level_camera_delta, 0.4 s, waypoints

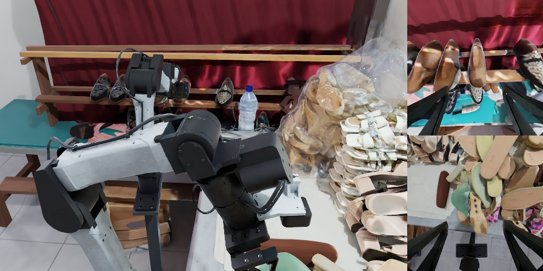R 99 458 386, 45 89 4, 3 3 -100, 98. L -130 606 1369, 9 43 90, 100 0 -9, 92. Camera 763, 0 52 85, 100 0 0

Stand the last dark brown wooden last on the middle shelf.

R500500500 L502462462501500500506
